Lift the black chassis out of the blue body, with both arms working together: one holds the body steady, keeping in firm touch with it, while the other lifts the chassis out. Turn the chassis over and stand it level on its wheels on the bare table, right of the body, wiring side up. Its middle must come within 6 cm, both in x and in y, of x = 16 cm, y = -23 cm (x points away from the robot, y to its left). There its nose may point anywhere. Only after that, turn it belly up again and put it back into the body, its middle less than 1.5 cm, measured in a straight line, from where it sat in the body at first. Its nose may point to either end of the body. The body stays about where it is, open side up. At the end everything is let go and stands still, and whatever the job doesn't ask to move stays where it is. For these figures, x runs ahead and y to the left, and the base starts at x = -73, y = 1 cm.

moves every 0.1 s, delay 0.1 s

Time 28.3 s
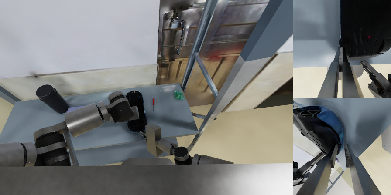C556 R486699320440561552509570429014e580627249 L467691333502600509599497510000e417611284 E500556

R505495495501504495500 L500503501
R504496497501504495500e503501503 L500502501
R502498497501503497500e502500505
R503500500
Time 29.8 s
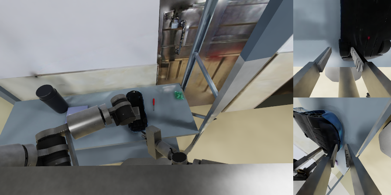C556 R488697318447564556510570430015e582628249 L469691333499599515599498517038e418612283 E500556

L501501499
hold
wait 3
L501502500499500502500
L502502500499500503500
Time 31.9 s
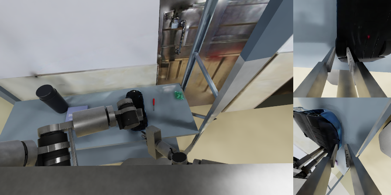C556 R488697318447564556510570430015e582628249 L470693333495598517598502518021e421608286 E500556

L500501499500500500481
L500499500
L500497500
L500497500
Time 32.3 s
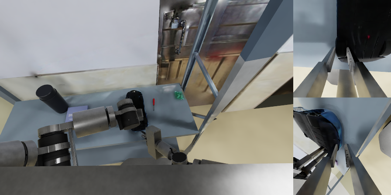C556 R488697318447564556510570430015e582628249 L470692333495599516598502518021e421608286 E500556

L500498500
hold
hold
hold
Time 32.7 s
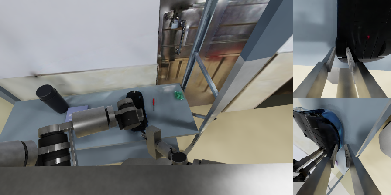C556 R488697318447564556510570430015e582628249 L470692333495599516598502518021e421608286 E500556

hold
hold
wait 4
R501501501 L500499500
R503501502500499500500 L500497500499500499490
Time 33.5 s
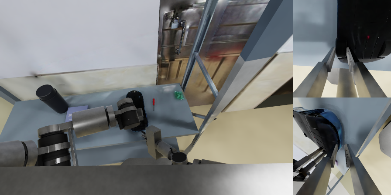C556 R488697318448564556510570430015e582628249 L470691333495599516598502518021e421609286 E500556

R506501503500497500500 L500495500498500498490
R508502505500497500500 L500494500498500497490e499507494
R507503504 L500495500e501508492
R505502503500498500500e509499512 L499497500499500499490
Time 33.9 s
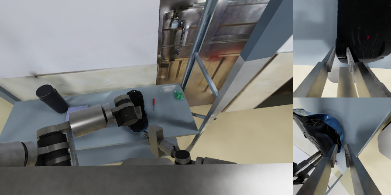C556 R491697320446564555512570430015e585628251 L469689333498599514598500518021e420610285 E500556

R503501502e508499511
R502501501
hold
hold
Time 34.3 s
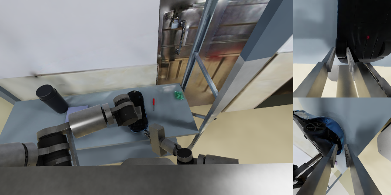C556 R492697321445564554513571430015e587628254 L470689332499599513598499517021e420610284 E500556

hold
R498502501
R497504502
R496506504
R495507505
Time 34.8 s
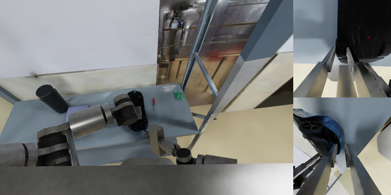C556 R491699321445564554513570430015e585627254 L470689332499599513598499517021e420610284 E500556

R495505504
R496504503
R498502501e499498507
Re502499507
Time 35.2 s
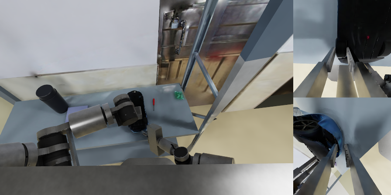C556 R488701322444564554513570430015e582626255 L470689332499599513598499517021e420610284 E500556

hold
hold
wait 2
R499501501
R498502503
